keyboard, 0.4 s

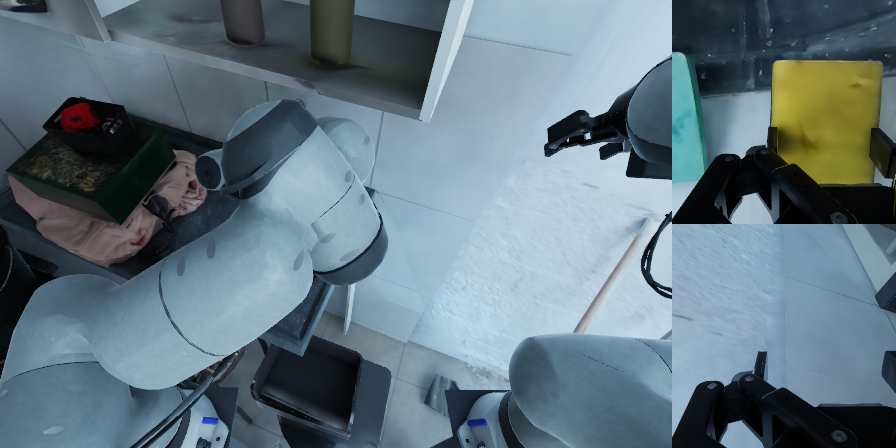R 395 347 437, -2 88 47, -100 -3 3, 88. L -166 656 783, 24 55 80, -92 -13 36, 69. Camera 888, 2 78 63, 100 -2 0

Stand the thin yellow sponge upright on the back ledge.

L> d20 f14 w21 i2 e1 l8 x40
